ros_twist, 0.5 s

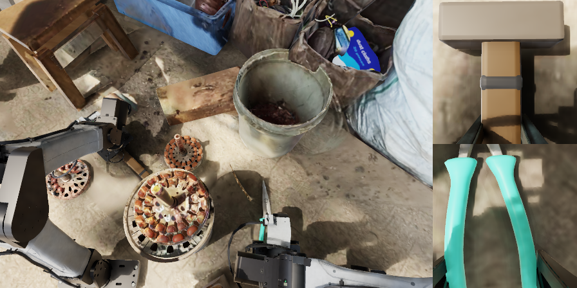R 80 -132 16, 34 -4 -94, 2 -100 5, 64. L 368 358 16, 30 41 -86, 78 -63 -3, 26. Camera 52 0 723, 42 3 -91, 4 -100 -2

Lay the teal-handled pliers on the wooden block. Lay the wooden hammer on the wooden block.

right_twist: {linear: {x: 0.048, y: 0.031, z: 0.097}, angular: {x: 0.13, y: 0.00, z: 0.25}}
right_gripper: {position: 0.024}
left_twist: {linear: {x: 0.053, y: -0.029, z: 0.112}, angular: {x: 0.00, y: -0.16, z: -0.29}}
left_gripper: {position: 0.000}
